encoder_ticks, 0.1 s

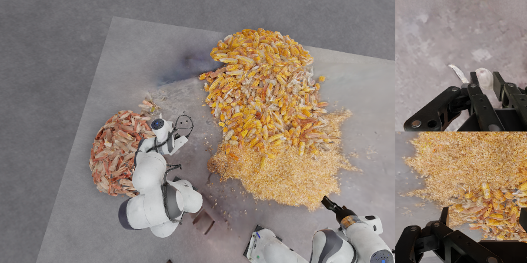R joints -2 -62 -7 -160 -3 125 -8, 348 -352 383, 45 0 -89, -1 100 0, 88. L joints 10 -17 37 -165 7 140 -36, 225 490 88, -8 -21 -97, -96 29 1, 24. Camera 136 268 1374, 19 11 -98, 50 -87 0
2020,1344,1966,224,2015,3474,1961,88,2162,1860,2465,168,2130,3636,1643,24

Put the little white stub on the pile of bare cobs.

2020,1344,1966,224,2015,3474,1961,88,2285,1754,2488,202,2250,3536,1705,0
